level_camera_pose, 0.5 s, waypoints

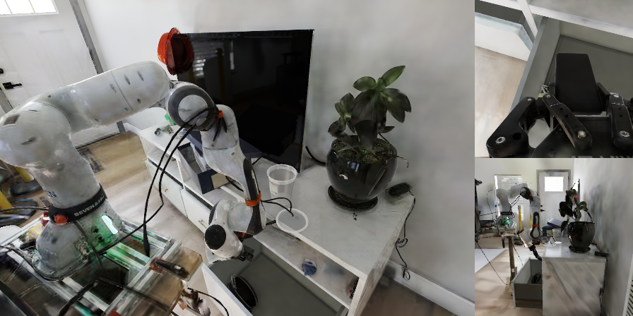R -56 849 619, 18 87 46, 87 8 -49, 57. Camera 1168, -4 52 85, 100 9 0
R486712405518587546587508451057

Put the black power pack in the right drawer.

R485733400509593535588509453016
